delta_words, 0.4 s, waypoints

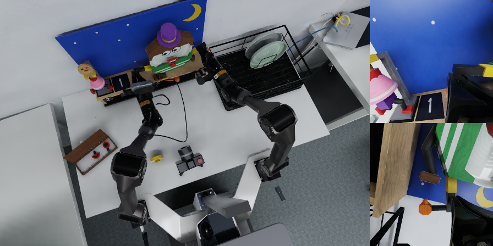R 65 847 564, -51 2 86, -24 -96 -12, 0. L -209 860 460, -37 -4 93, 88 30 37, 11. Camera 1080, 0 96 28, 100 0 0

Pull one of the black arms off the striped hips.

R right 1 down 2 tipnear 1 open 36 L right 0 tipaway 0 close 11
